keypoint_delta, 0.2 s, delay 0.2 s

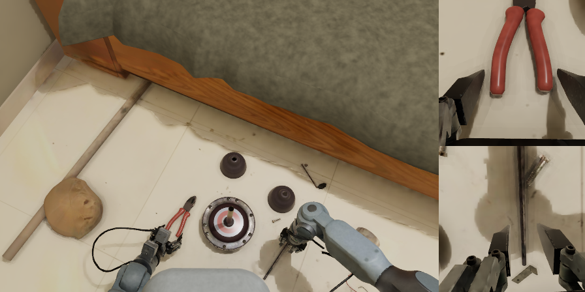R 260 1382 210, -12 98 -15, 80 1 -60, 30. L -147 1431 284, 31 70 64, 90 -1 -43, 74. Camera 1445, 2 91 40, 100 -2 0

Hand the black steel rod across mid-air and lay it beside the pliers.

R499550496504501494496500500 L500501499503501497494500502
